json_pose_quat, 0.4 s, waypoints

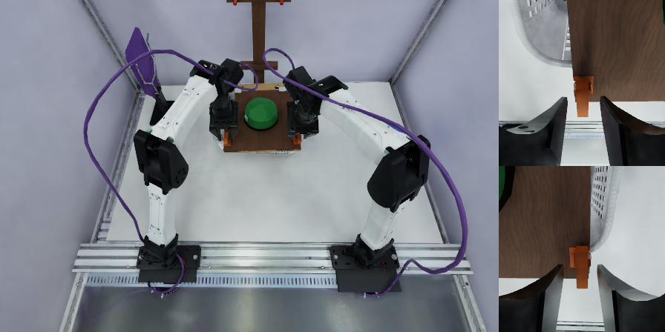R 360 -117 164, 40 1 -92, 2 -100 0, 36. L 359 123 163, 14 1 -99, 0 -100 -1, 36. Camera -117 18 842, 47 4 -88, 0 -100 -4
{"right": {"position": [0.360, -0.117, 0.164], "rotation": [0.003, -0.979, -0.008, -0.203], "gripper": 0.036}, "left": {"position": [0.359, 0.123, 0.163], "rotation": [0.006, -0.998, -0.002, -0.068], "gripper": 0.036}}

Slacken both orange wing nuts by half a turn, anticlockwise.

{"right": {"position": [0.361, -0.116, 0.166], "rotation": [0.003, -0.979, -0.004, -0.206], "gripper": 0.033}, "left": {"gripper": 0.033}}
